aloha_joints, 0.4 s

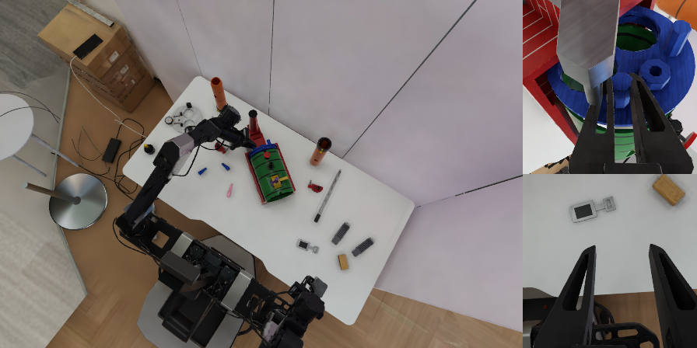R joints -4 56 -44 36 0 1, 181 -343 269, 68 -5 -73, -7 -100 0, 37. L joints -12 149 -120 28 -39 -67, 524 110 124, 27 -71 -65, 56 -44 71, 14. Camera 165 -159 1323, 22 14 -97, 53 -85 0
[-0.207, 2.599, -2.086, 0.485, -0.689, -1.168, 0.14, -0.062, 0.980, -0.767, 0.633, -0.002, 0.013, 0.38]

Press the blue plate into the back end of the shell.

[-0.215, 2.571, -2.055, 0.465, -0.670, -1.178, 0.00, -0.062, 0.980, -0.767, 0.633, -0.002, 0.013, 0.38]
